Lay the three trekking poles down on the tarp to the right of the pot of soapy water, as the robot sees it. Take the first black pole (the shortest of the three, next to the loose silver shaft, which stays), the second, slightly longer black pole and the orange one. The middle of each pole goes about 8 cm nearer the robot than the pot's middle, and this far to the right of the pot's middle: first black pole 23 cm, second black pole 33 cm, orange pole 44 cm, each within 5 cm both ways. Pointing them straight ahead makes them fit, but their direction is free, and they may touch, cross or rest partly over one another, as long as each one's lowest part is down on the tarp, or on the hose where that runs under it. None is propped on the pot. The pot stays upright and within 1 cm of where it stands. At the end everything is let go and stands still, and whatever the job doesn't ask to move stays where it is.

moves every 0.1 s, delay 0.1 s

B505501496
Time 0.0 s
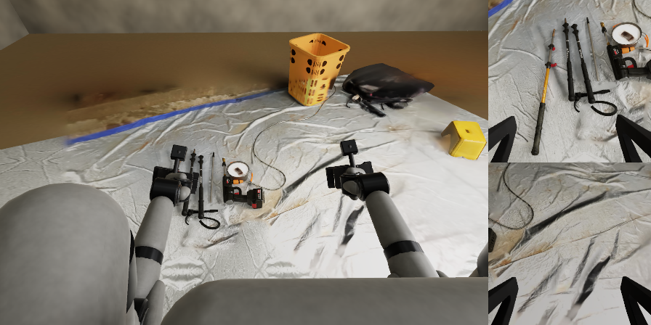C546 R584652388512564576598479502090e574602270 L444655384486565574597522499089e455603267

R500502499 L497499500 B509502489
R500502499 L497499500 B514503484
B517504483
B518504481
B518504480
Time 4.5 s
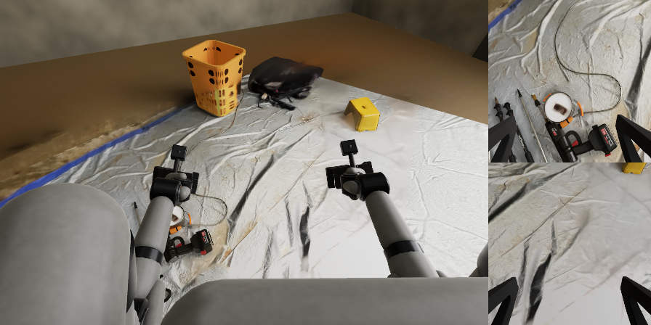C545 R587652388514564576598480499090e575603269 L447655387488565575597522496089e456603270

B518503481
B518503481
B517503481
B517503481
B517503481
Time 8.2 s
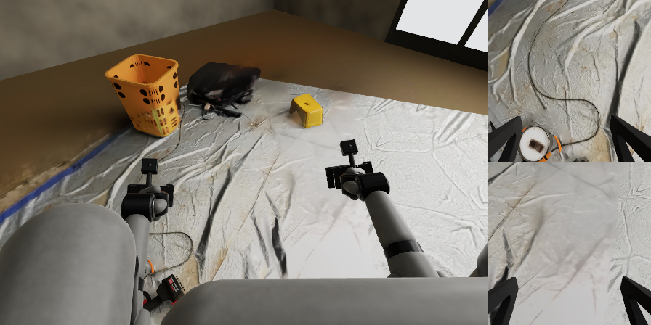C546 R584653387513564576598479501090e574603268 L425656365476570567597518516077e453607253

L459509448495486494494
L461511448496487493491
L459509449497487493495
L459509447496487493492
L460509449496487493494
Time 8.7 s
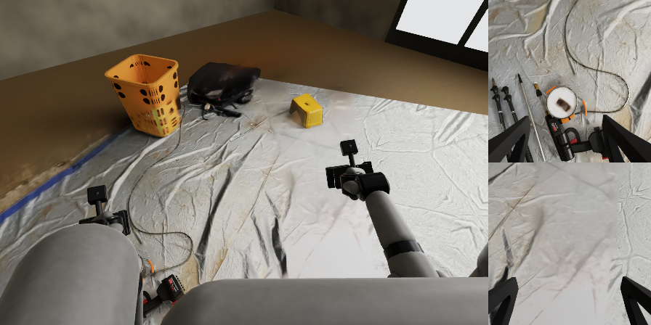C546 R584653387513564576598479501090e574603268 L400659338466577554591513539063e456609241

L459508450498487493491
L459508450498486493494
L459512447497486493492
L460511448498487492494
L459509450498488492492
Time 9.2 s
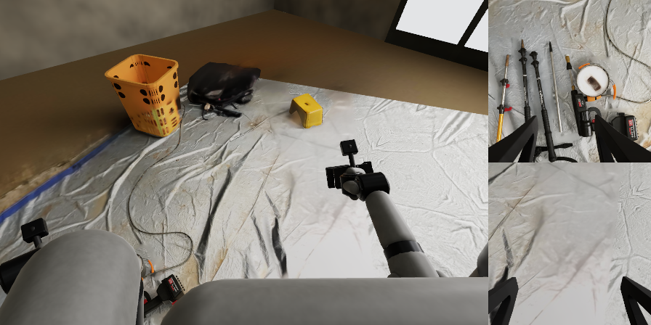C546 R584653387513564576598479501090e574603268 L377661312462582543580505560049e454608237

L458507451498488494495
L468505464499490495495
L476502476500493496500
L489500492501497497500
L496500498
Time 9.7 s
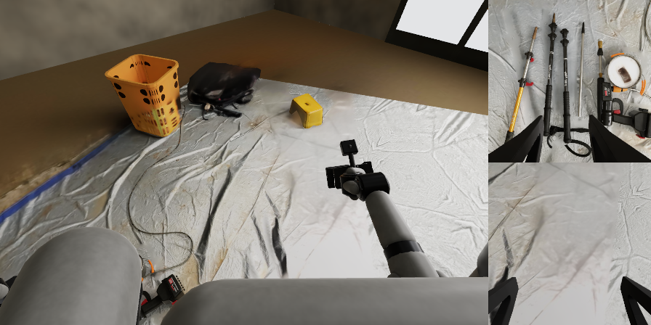C546 R584653387513564576598480501090e574603268 L360664292463587533569502573040e448605236

L501500502
L501501501
L501501501
L501501501
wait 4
R500507500e500507500 L500507500e500507500
R500514500e500514500 L500514500e500514500
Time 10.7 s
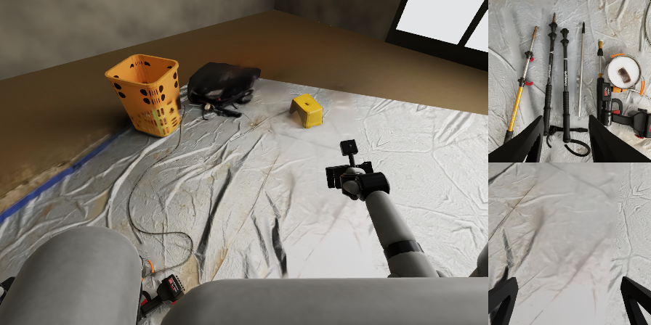C546 R584653387513564576598479501090e574604268 L360664292464587534568500573040e447605236

R500520500e500520500 L500520500e501520500
R500522500e500522500 L500523499e501522499
R500522500e500522500 L500523499e501522499
R500522500e500522500 L500522499e501522499
R500522500e500522500 L500522499e501522499
